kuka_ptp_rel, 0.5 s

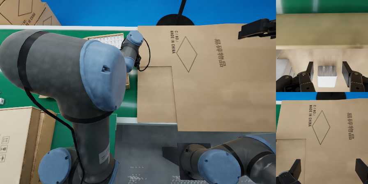R joints -72 -54 -112 -77 82 14, 374 -337 435, 48 0 -88, 2 -100 1, 87. L joints -102 -124 -110 -46 114 67, 510 147 -36, -6 43 -90, -99 -14 0, 49. Camera 80 -3 768, 33 1 -94, 1 -100 0

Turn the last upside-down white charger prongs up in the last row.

L: PTP_REL {A1 -3.42, A2 -4.30, A3 3.64, A4 -5.72, A5 8.77, A6 -5.06}
L: GRIP(21.9)
